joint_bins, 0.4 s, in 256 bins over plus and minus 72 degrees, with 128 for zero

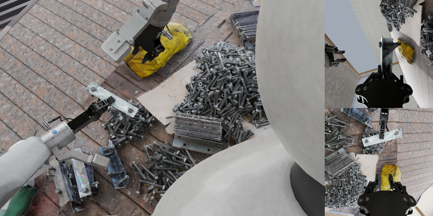R joints 121 8 -111 -80 42 28 59, 462 71 328, 24 23 -94, 80 51 33, 25. L joints -66 65 108 -85 52 -15 50, 451 174 187, 44 -90 -4, 29 18 -94, 3. Camera -12 181 811, 52 -18 -83, -33 -94 0

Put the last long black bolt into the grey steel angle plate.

128 128 128 128 128 128 128 91 129 129 129 135 114 119 118 0
